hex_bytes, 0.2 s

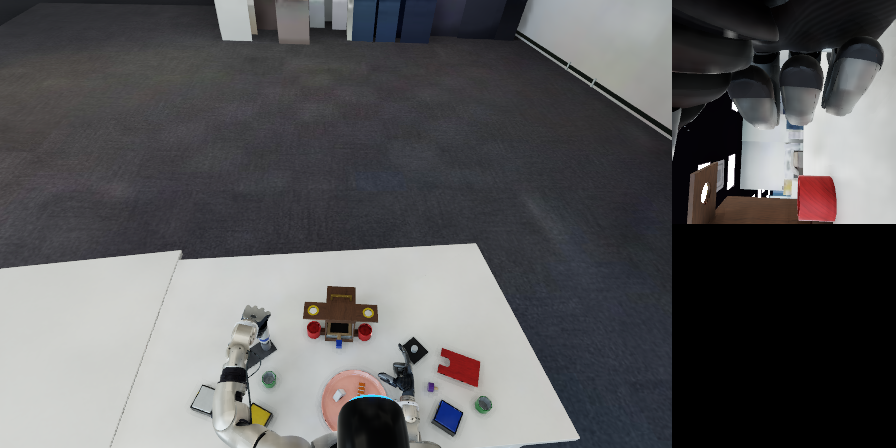R 182 1048 428, -81 -12 57, -57 -8 -82, 86, tips -26 -39 122, -25 -155 116, -1 -82 78, 13 -84 73, 29 -89 66. L -196 1003 501, 20 98 -3, 12 1 99, 33, tips 20 68 134, 18 114 133, 20 80 82, 32 83 74, 44 86 63. Camera 1125, 2 73 68, 100 -3 0

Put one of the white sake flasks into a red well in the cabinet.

8008008008008008000008008008008008008008008008008008008008008008007EB7F97A3800800800FFF800800800800800800800800800800800800800800800
